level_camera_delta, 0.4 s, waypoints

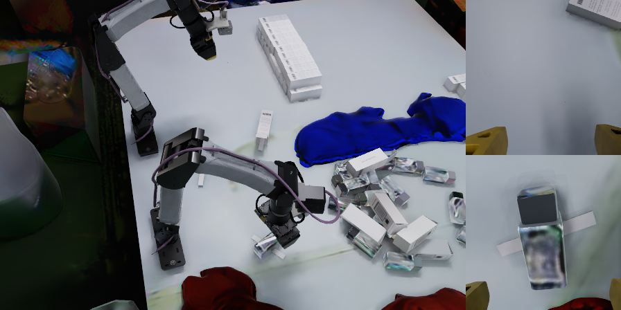R 116 985 481, -1 100 0, 55 0 -83, 71. L -69 794 1013, 40 92 6, 18 -2 -98, 50. Camera 1086, 0 80 60, 100 0 0

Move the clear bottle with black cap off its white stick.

R500500500500500500499 L503481514503488495501
